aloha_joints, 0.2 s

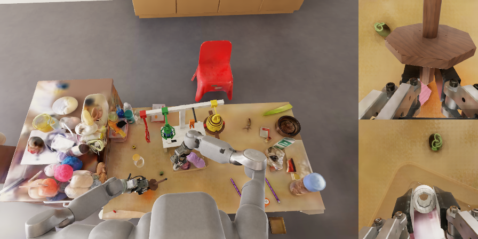R joints -2 67 -61 70 6 -4 -62, 401 33 78, -25 36 -90, 80 60 1, 27. L joints 35 -20 48 -103 -22 3 24, 284 184 69, 15 -58 -80, -98 -18 -5, 17. Camera 32 10 1451, 46 -1 -89, -4 -100 -1
[0.603, -0.350, 0.829, -1.795, -0.379, 0.059, 0.419, 0.19, -0.035, 1.167, -1.058, 1.225, 0.102, -0.066, -1.083, 0.31]

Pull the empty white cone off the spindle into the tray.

[0.603, -0.350, 0.829, -1.795, -0.379, 0.059, 0.419, 0.00, -0.046, 1.177, -1.065, 1.205, 0.095, -0.058, -1.075, 0.00]
